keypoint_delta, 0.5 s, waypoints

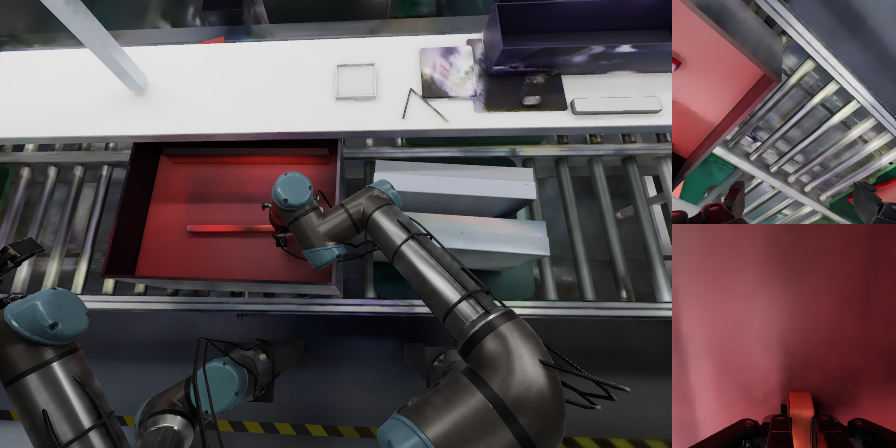R -214 858 239, -31 95 1, -1 0 -100, 15. L -654 576 104, -33 86 39, -76 0 -65, 88. Camera 1037, -6 96 28, 100 7 0

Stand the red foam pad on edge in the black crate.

R501503500501500518500500478 L500500500
